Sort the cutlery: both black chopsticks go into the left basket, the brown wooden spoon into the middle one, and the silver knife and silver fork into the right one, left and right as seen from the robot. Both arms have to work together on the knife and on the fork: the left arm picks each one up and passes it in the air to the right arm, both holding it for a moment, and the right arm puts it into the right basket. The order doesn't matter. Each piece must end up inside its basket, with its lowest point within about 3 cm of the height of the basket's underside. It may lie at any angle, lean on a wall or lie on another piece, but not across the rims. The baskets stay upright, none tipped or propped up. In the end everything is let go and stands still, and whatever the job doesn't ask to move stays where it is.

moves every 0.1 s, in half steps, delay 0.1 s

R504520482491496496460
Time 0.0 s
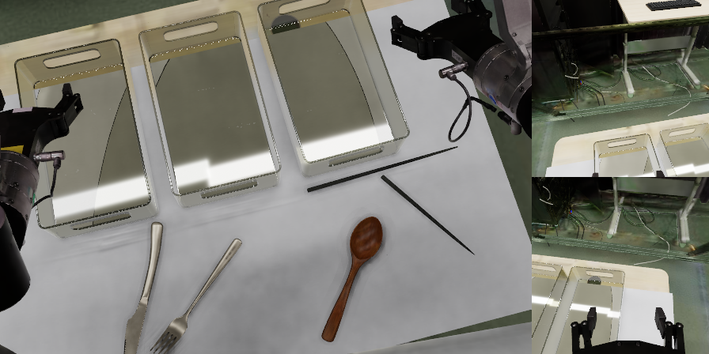C574 R548672351470557576593501537071e599664235 L435673327490557581599502511071e443665201

R510538465481490492460
R518568436468482485460
R526588416458478477477
R531604404453474469489e653398560
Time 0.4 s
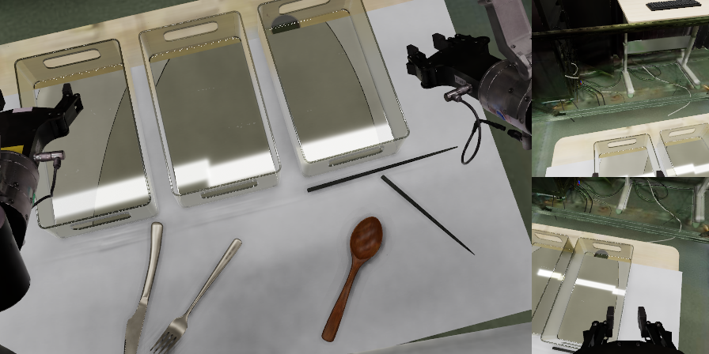C574 R549681342467571563590503545025e607660237 L435673327490557581599502511071e443665201

R541618394449470462500e642382580
R549626388448468456500e607384591
R551618396454470455500
R538602408459474461500
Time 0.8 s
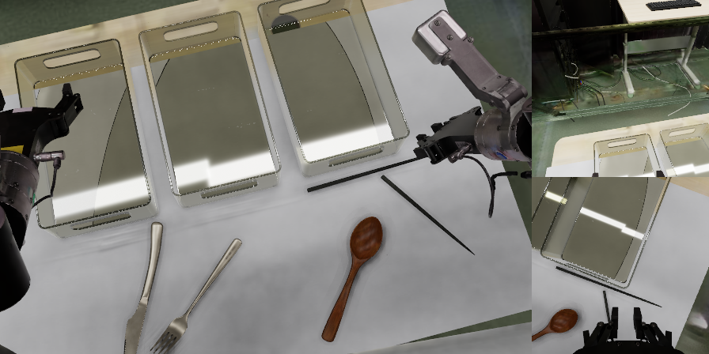C574 R555704320477593528579502561018e628642250 L435673327490557581599502511071e443665201

R533596413463474463500e497446600
R527570440474480470500
R522548464485486476500
R505522485494492489500
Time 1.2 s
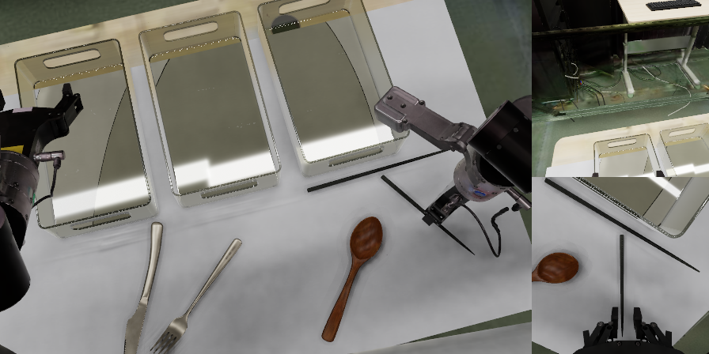C574 R561722304497600502569501572018e629633266 L435673327490557581599502511071e443665201

R499508494e497492516
R500500502
hold
hold
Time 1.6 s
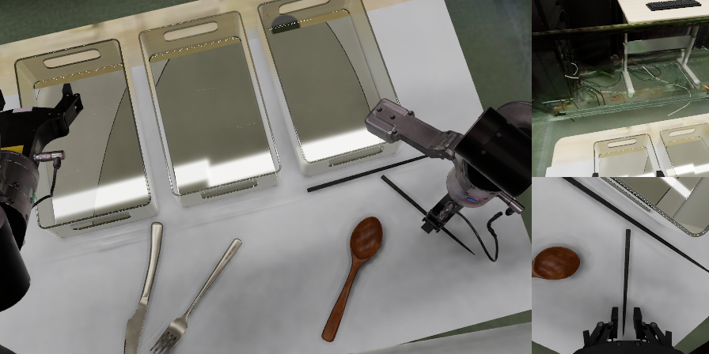C574 R561723302500600501567499574018e627632269 L435673327490557581599502511071e443665201

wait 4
R500516500498502500500
R498532502
R496542499500502500500
R497546495e490498518
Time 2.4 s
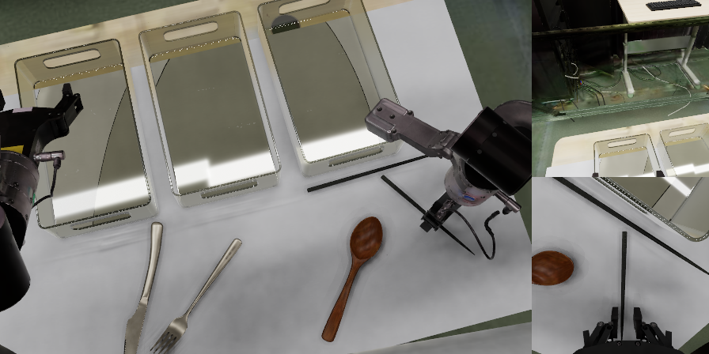C574 R561727303500600500568500573018e626633270 L435673327490557581599502511071e443665201

R499538496e491490523
R501524504
R497514503
R496510499
